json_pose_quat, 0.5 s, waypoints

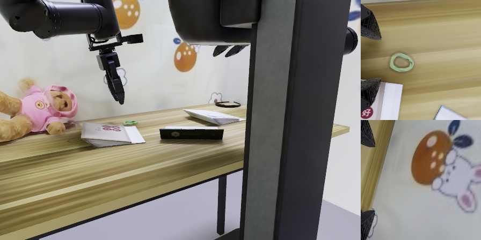R 381 -323 226, 78 25 -57, 29 -96 -3, 92. L 377 126 83, 0 -21 -98, -99 12 -2, 60. Camera -481 440 240, 81 -53 -24, -55 -83 0
{"right": {"position": [0.381, -0.323, 0.226], "rotation": [0.078, -0.878, -0.122, -0.456], "gripper": 0.092}, "left": {"position": [0.377, 0.126, 0.083], "rotation": [0.071, 0.657, -0.747, 0.079], "gripper": 0.060}}

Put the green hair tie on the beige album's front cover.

{"left": {"position": [0.376, 0.112, 0.074], "rotation": [0.065, 0.636, -0.767, 0.057], "gripper": 0.059}}
